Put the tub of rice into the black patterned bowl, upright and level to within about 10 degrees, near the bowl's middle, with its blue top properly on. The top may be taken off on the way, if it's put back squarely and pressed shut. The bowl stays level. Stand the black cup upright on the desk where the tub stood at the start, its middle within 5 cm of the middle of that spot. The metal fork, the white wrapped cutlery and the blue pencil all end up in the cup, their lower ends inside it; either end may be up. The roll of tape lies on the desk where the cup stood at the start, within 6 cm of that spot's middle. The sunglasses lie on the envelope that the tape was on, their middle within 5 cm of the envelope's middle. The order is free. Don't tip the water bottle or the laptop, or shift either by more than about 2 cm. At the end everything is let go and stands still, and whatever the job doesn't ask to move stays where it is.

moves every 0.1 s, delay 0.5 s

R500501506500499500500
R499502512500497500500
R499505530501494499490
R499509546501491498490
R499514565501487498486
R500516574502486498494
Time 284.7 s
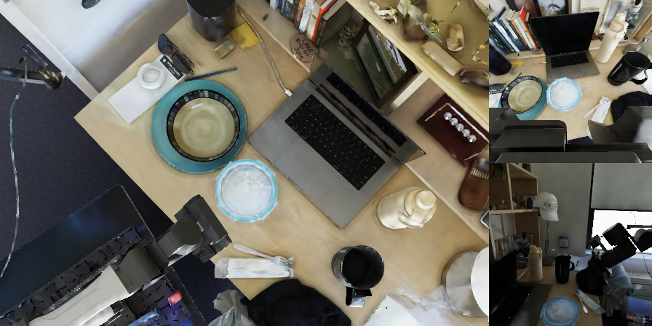C581 R483804262561567543558499419074

R502516579503487497484
R503515581504487496495
R503517581505489496486
R502519580505490496500
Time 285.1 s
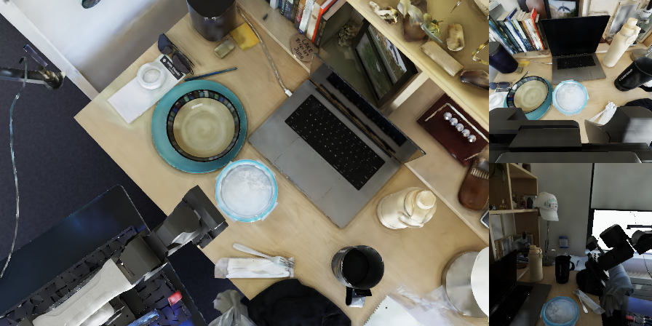C581 R481805271558566548565499424059

R502523578505491496491
R501526578505492497500
R501529577504494497493
R500532576504495497500
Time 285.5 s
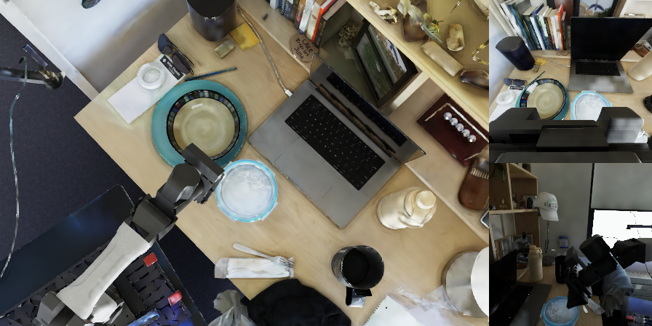C581 R480811296549565558577498437039

R499532572504496498495
R499533568504497498500
R500529555503498499500
R500525544
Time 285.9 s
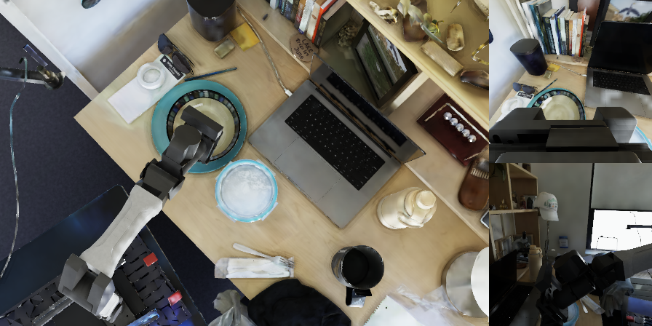C581 R479819321543561566584498446030

R499519529
R500515519500501500500
R499514510
R498515505
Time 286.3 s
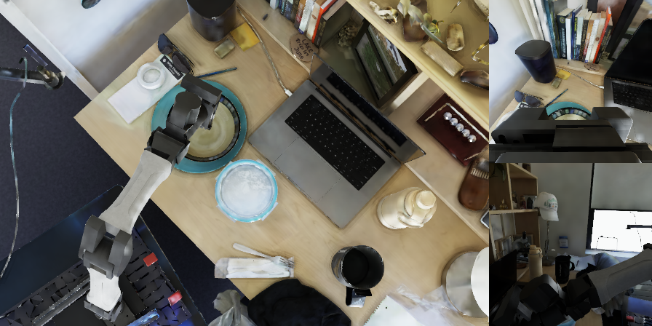C581 R478828344540557571588498452025

R498516503
R497517502
R497517502
R497517502
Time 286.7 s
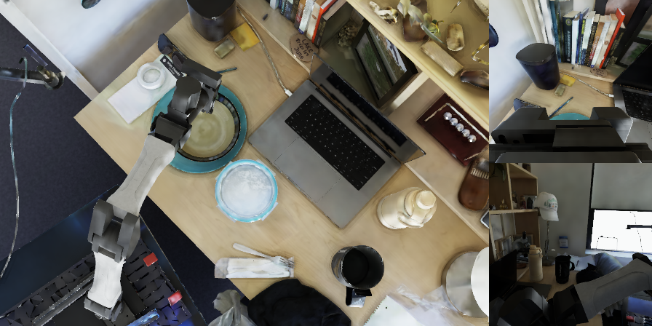C581 R479831353540555573588498453025

R497516502
R498510501
R499503500
R500498500
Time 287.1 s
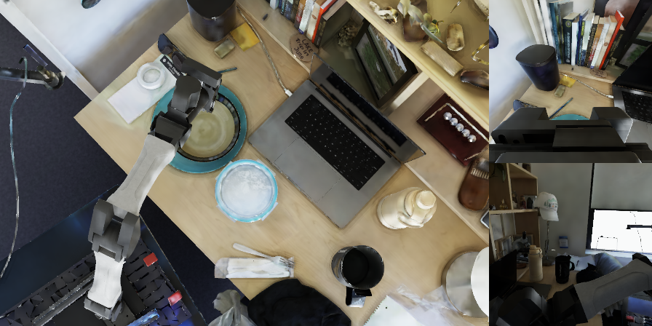C581 R479830353541554573588497453025

R501497499
R501497500
R501497500
R501497500
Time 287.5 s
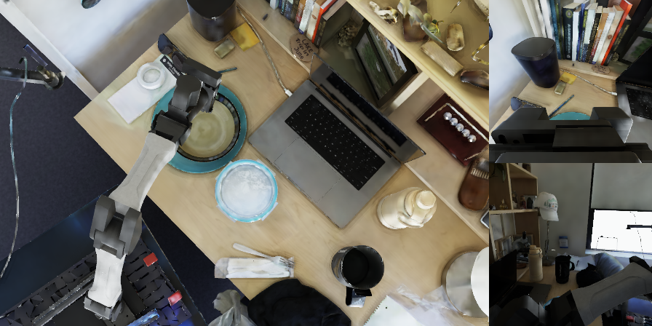C581 R478835354540557572588498453025

R500498499
hold
hold
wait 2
R502502502
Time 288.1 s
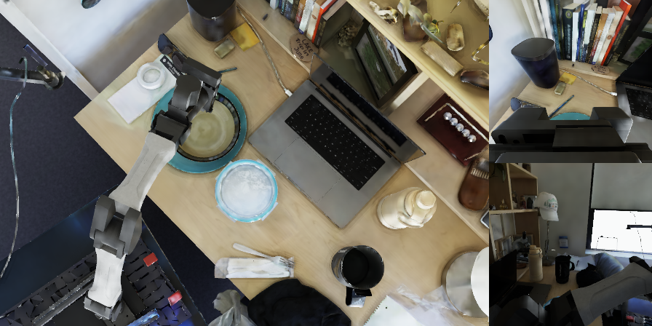C581 R478835354540556572588498452025

R503504505
R507511514
R510519522501500500500
R512531526
R512540526
R512538525
R510534521497500501500
R508529516497500501500
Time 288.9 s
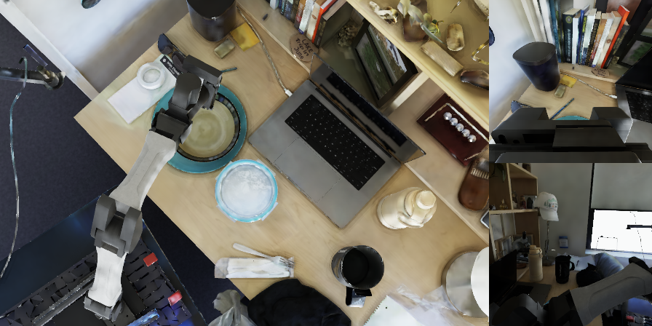C581 R480833357541554573588498452025

R506527512497500501500
R505528508496500502500
R503531505495500502500
R501535501495500502500
